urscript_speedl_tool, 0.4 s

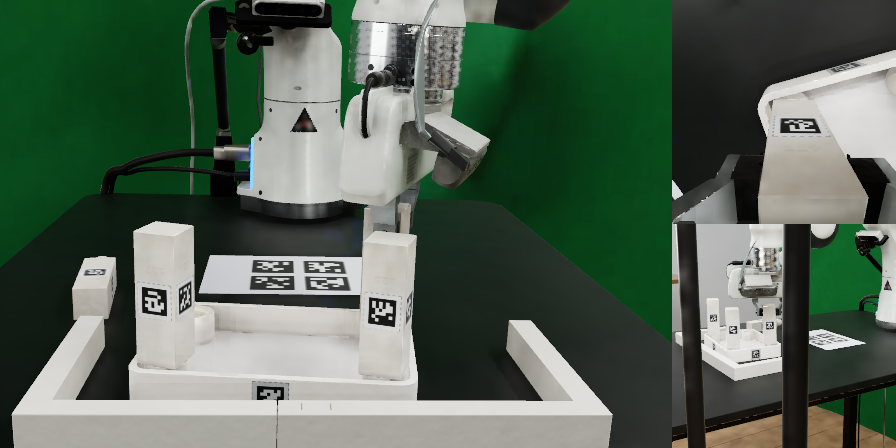R 53 156 638, -1 100 1, -33 0 -95, 32. Camera 276, 1 24 97, 100 -3 0

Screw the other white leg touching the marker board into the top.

speedl(in_tool([0.001, 0.000, -0.001, 0.00, 0.00, 0.00]), a=5)
rq_move(154)
